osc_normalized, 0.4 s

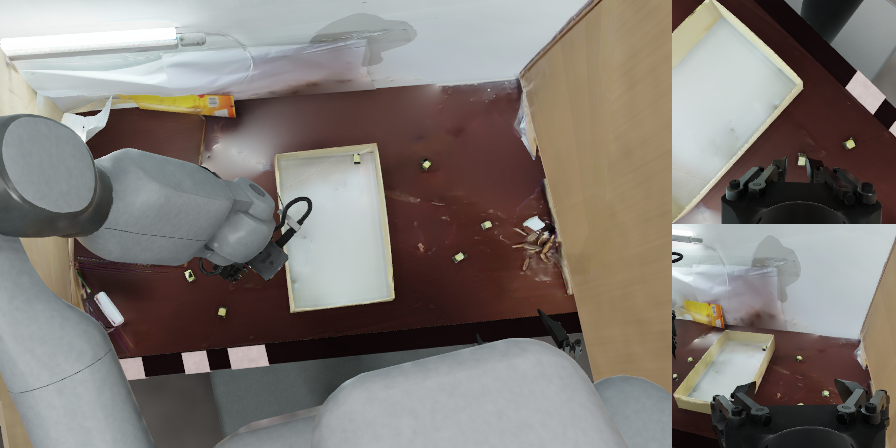R 125 -219 222, 85 13 -51, 14 -99 -2, 89. L 304 106 88, -6 1 -100, -58 81 4, 24. Camera 123 16 1340, 16 -4 -99, -23 -97 0

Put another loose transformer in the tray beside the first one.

[0.000, 0.000, 0.000, 0.000, 0.000, 0.000, -1.00, -0.081, 0.172, -0.024, -0.013, 0.106, -0.447, 0.46]
